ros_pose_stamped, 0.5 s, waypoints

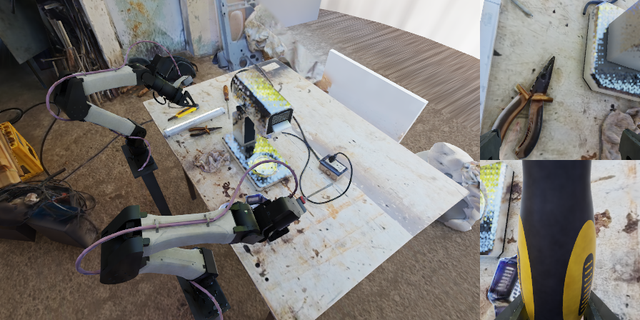R 279 -299 154, 64 30 -70, 3 -93 -38, 29. L 270 318 177, 66 -24 -72, 9 -92 38, 67. Camera -10 -547 841, 34 55 -76, 85 -53 0
right_pose: {position: {x: 0.2789, y: -0.2991, z: 0.1541}, orientation: {x: -0.922, y: 0.053, z: -0.337, w: 0.185}}
right_gripper: {position: 0.0289}
left_pose: {position: {x: 0.2699, y: 0.3176, z: 0.1772}, orientation: {x: 0.920, y: 0.110, z: 0.337, w: 0.168}}
left_gripper: {position: 0.0665}

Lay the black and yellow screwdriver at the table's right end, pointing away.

right_pose: {position: {x: 0.3397, y: -0.4544, z: 0.0903}, orientation: {x: -0.996, y: 0.014, z: -0.084, w: 0.006}}
right_gripper: {position: 0.0000}
left_pose: {position: {x: 0.2861, y: 0.4725, z: 0.0829}, orientation: {x: 0.997, y: 0.070, z: 0.010, w: 0.004}}
left_gripper: {position: 0.0673}
